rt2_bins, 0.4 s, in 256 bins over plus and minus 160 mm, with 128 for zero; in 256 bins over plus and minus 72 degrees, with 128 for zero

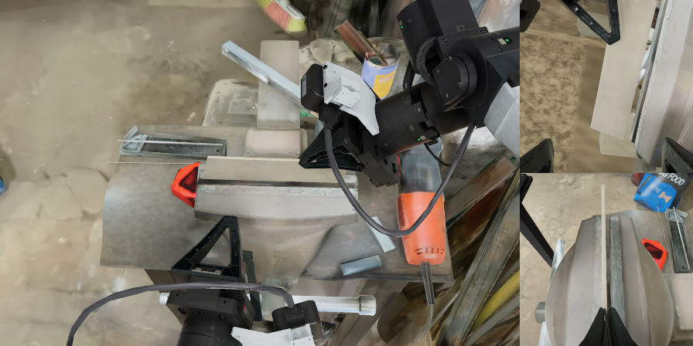R 332 -4 245, -12 77 -63, 99 14 -1, 2. L 214 59 239, 100 -5 -3, -4 -20 -98, 69. Camera 3 -2 716, 54 9 -84, 17 -98 0

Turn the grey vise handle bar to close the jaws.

0 130 127 126 128 128 128 255 112 142 92 61 137 124 73
